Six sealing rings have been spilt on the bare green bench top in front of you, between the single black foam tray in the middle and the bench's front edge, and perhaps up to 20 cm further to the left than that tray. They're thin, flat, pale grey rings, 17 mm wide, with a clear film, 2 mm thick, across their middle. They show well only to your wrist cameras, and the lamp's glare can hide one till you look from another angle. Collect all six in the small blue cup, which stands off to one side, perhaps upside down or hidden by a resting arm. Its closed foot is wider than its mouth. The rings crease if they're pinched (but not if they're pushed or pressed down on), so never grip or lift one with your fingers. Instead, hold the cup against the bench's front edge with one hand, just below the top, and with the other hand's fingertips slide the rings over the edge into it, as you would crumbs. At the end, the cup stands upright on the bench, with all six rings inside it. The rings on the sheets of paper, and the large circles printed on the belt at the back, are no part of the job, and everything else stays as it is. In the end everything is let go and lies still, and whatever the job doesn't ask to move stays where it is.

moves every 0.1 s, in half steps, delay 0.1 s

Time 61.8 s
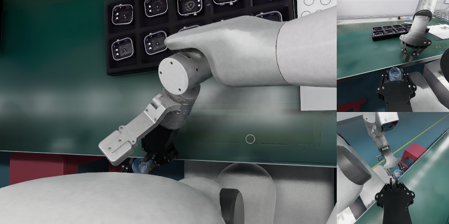C567 R421669234445559440426500567012e530595268 L408681234521542588598497478042e346591173

R571502517500524500500e590488450
R571500517498526500500
R569500517498526498500
R569502517500526498500
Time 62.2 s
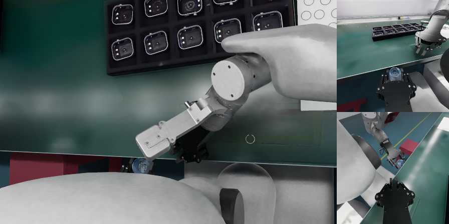C567 R435670237436559451439500579012e547591259 L408681234521542588598497478042e346591173

R573502514500526500500
R573502514498524500500
R571502515498524498500
R571502517500526498500
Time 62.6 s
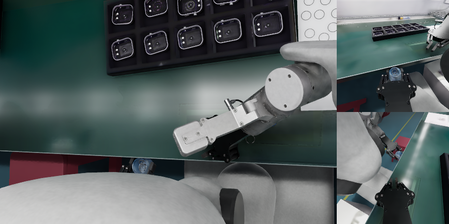C567 R449670241428559463454500589012e560585248 L408681234521542588598497478042e346591173

R571502515500524500500
R573502514500524500500
R573502514500526498500e537464434
R571502515500526498500e529466438
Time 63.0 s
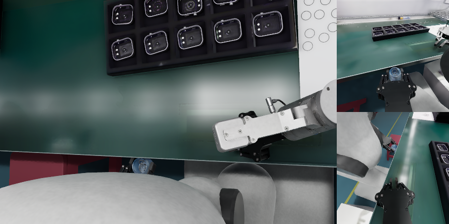C567 R463670244423559476470500595012e569577237 L408681234521542588598497478042e346591173

R557514511498520500500
R547524510498516500500
R526520505500510498500
R512512499
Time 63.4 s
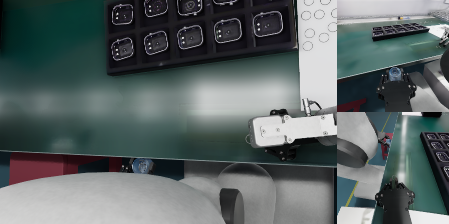C567 R473673246420559486483500599012e572574229 L408681234521542588598497478042e346591173

R488504501
R476500501
R466496500
R464498502
